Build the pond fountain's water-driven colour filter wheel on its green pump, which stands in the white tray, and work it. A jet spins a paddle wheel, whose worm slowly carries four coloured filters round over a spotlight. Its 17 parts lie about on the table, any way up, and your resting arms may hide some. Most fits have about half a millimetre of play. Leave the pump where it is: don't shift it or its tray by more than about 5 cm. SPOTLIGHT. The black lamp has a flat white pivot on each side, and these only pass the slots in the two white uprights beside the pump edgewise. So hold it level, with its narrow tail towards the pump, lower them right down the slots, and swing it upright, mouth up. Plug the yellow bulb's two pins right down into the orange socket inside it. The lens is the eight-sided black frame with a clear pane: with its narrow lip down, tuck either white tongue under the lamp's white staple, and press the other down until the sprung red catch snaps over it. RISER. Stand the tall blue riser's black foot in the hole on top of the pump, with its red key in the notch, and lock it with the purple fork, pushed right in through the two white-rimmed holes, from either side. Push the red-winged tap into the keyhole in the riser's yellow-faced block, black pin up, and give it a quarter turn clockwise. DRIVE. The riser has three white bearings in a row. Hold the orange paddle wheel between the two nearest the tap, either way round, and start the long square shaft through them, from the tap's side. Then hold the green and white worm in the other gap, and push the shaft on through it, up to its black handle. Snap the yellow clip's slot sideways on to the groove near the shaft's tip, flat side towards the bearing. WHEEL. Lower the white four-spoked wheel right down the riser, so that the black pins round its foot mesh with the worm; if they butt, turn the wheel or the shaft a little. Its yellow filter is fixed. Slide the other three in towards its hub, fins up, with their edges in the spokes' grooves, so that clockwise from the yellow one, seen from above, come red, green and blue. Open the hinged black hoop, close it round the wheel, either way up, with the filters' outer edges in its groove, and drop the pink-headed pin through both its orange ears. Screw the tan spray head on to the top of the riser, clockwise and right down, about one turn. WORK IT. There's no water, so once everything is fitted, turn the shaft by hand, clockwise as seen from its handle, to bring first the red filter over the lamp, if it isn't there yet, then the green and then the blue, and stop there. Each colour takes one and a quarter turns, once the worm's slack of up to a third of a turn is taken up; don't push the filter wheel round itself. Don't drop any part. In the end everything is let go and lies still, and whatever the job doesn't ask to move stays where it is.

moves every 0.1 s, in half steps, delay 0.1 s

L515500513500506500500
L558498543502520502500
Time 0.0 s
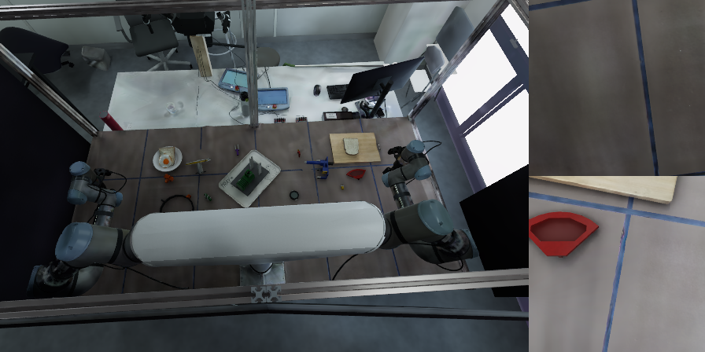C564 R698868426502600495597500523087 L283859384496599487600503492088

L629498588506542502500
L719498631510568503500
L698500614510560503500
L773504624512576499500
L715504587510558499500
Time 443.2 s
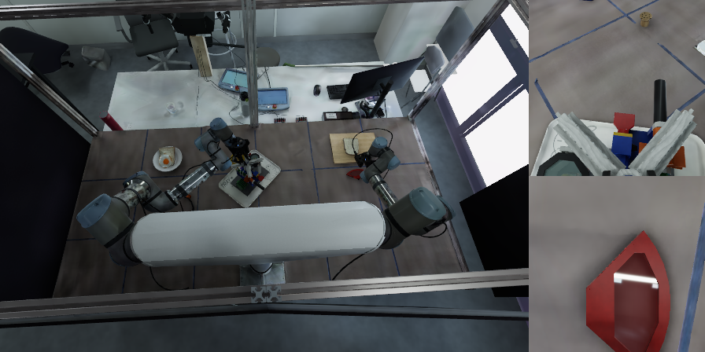C564 R671904452502600491477509597087 L480849440545585474448501415032

L502506500500514500490
L502506500500516500490
L502504500500512500490
L502504500500508500490
L502504500
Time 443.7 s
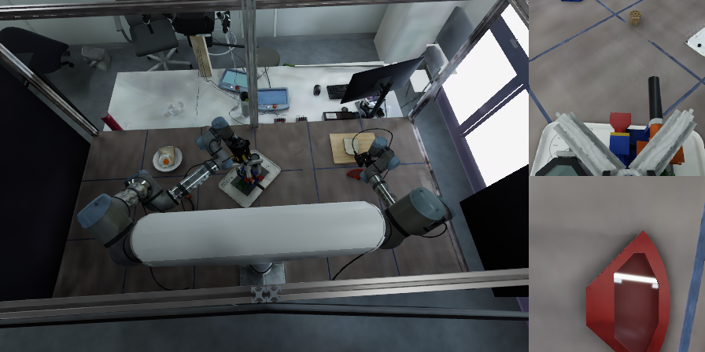C564 R671904452502600491477509597087 L480850440543585471442501419032

L500506500
L500506500
L500506500
L500500500
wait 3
L500500500500500500514
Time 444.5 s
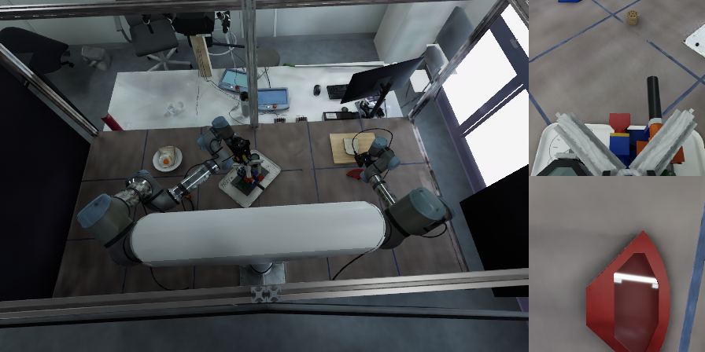C564 R671904452502600491477509597087 L481850440543585471441502419032

L500500500500500500512
L500500500500500500512
L500500500500500500512
L500500500500500500512
hold
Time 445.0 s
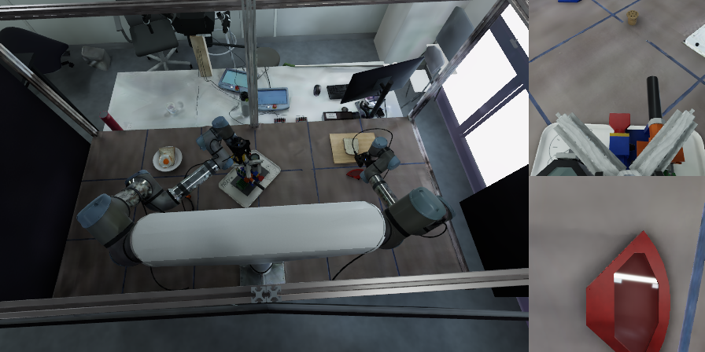C564 R671904452502600491477509597087 L481850440543585471441501419044

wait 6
L494486506
L485472509
L479440513
L477410519
L481420515
L489438511
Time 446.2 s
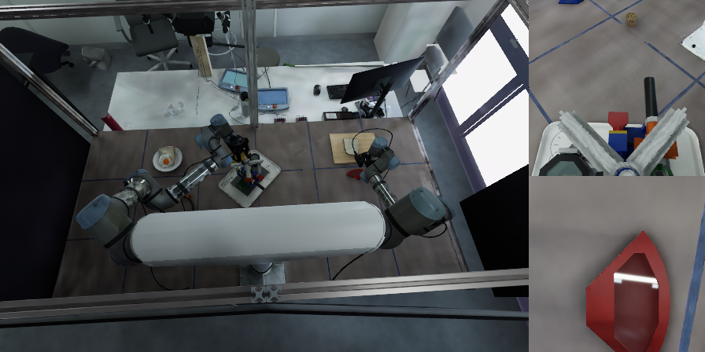C564 R671904452502600491477509597087 L478843441543585470441501419044

L494460506
L498476504
L500486502
L500490502
L502492502
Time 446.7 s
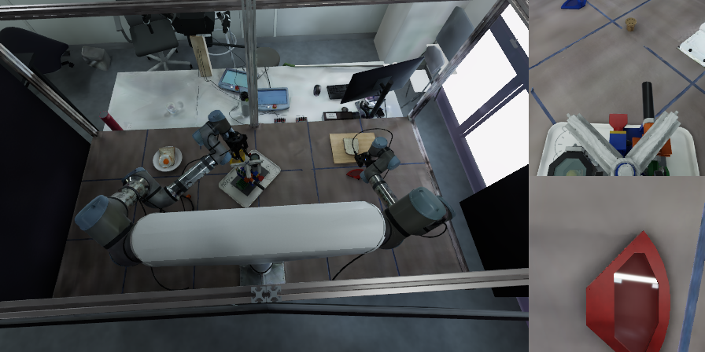C564 R671904452502600491477509597087 L477840442543585470441501419044

L502494502
hold
hold
hold
hold
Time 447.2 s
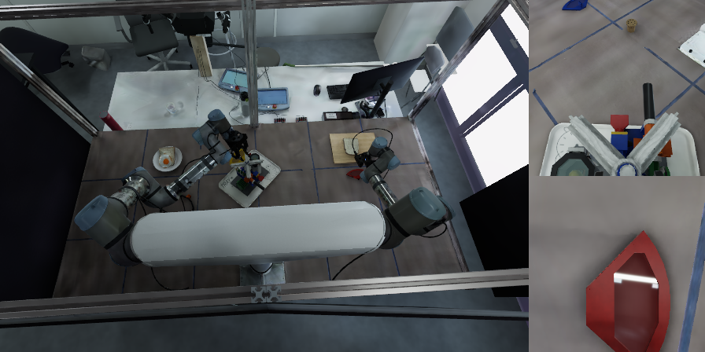C564 R671904452502600491477509597087 L477838442543585471441502419044

hold
R492502498
R484502497
R484502497
R478502495
R476502493
R480502493
R478504493
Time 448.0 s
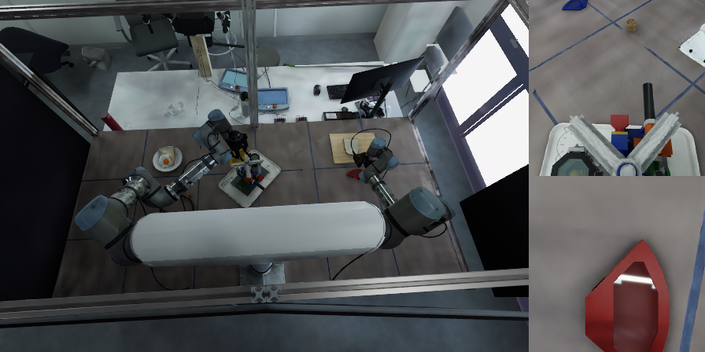C564 R669904452502600491477509597087 L477839442543585471441502419044

R476504493
R480504495
R478502495
R476502493
R480502495
